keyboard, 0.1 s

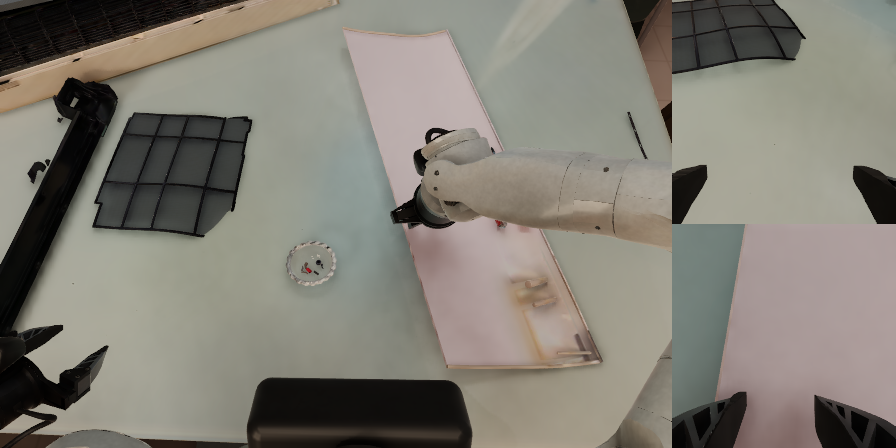R 161 753 485, -2 93 37, 95 -10 31, 36. L -379 748 259, 35 57 74, 91 -3 -41, 80. Camera 852, 0 85 53, 100 -1 0

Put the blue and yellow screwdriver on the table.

R> d26 f2 w9 e1 j1 z5
